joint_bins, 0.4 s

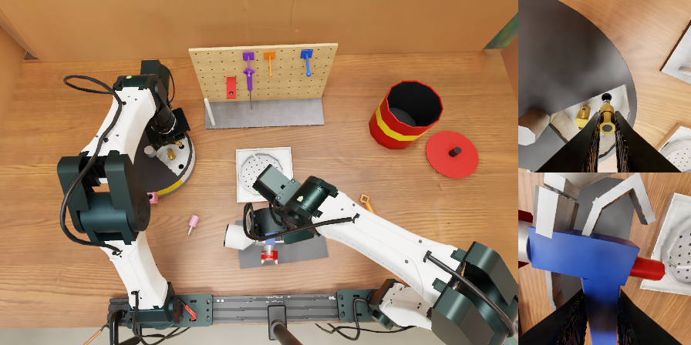R joints 48 91 60 -55 -2 -55, 189 -35 87, 2 8 -100, 98 21 4, 28. L joints 0 125 101 -64 1 -22, 430 251 71, 5 -1 -100, 38 -93 3, 16. Camera 68 26 801, 34 0 -94, -3 -100 -1

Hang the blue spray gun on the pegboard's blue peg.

128 128 128 128 128 128 0 128 131 128 131 128 128 0
